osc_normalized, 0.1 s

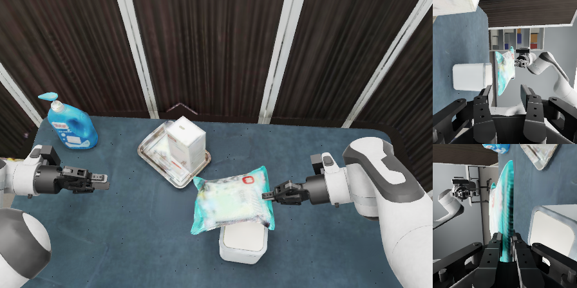R 377 -143 290, -9 92 -39, 1 -39 -92, 10. L 383 308 309, 7 -99 -14, 1 -14 99, 40. Camera 57 -13 1129, 49 2 -87, 6 -100 1

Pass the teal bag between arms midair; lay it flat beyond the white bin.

[-0.013, -0.069, -0.003, 0.000, 0.000, 0.000, 1.00, 0.000, 0.000, 0.000, 0.000, 0.000, 0.000, 0.05]
